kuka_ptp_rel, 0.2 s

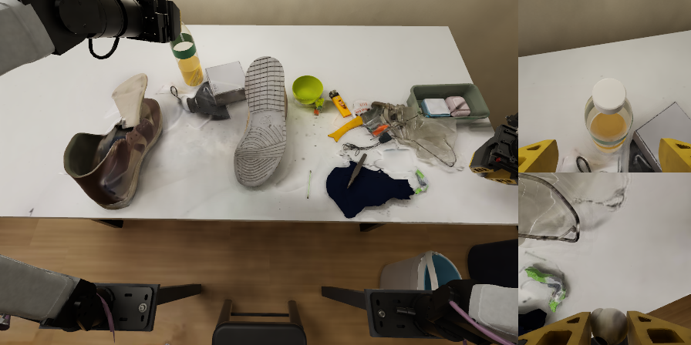R joints -26 91 66 -62 -1 5, 257 -431 95, 5 -1 -100, -50 -86 -2, 20. L joints -11 102 85 -19 -1 -1, 509 209 221, 79 -15 -59, -18 -98 1, 58. Camera 57 2 542, 39 1 -92, 2 -100 -1

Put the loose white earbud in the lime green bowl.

R: PTP_REL {A1 3.63, A2 -0.52, A3 1.63, A4 -0.23, A5 -1.04, A6 -0.89}
R: GRIP(17.1)
